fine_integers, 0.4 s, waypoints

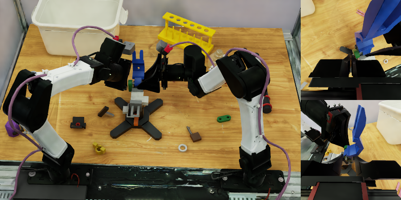R 304 55 144, 3 100 -4, 98 -4 -19, 37. L 295 113 133, 60 -34 -72, -38 -92 11, 0. Camera -668 0 1199, 64 2 -77, 3 -100 0
30350,5539,14450,-13496,-10740,-10683,3695,29488,11307,13322,26661,-4734,10282,0

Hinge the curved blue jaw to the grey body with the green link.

30333,5563,14447,-13496,-10742,-10682,3645,30101,12606,13589,23628,-5352,9764,0
